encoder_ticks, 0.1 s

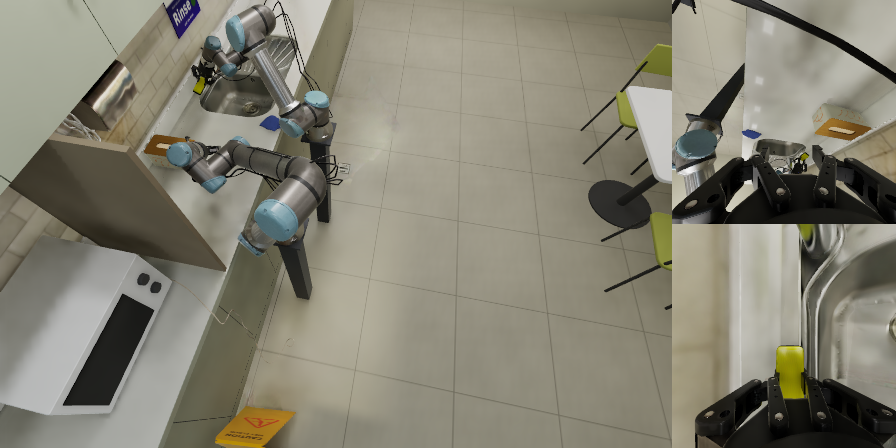R joints 60 -53 100 -165 -74 -117, 739 -497 43, 53 0 -85, -85 -1 -53, 34. L joints 67 -118 138 -144 -122 38, 346 148 278, 23 -67 -71, 94 33 0, 71. Camera -353 928 1293, 10 -47 -87, -98 -21 0
2729,1447,3181,172,1203,718,34,2808,707,3615,413,664,2479,71

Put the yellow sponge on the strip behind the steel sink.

2731,1455,3176,167,1202,719,0,2808,707,3615,413,664,2479,70
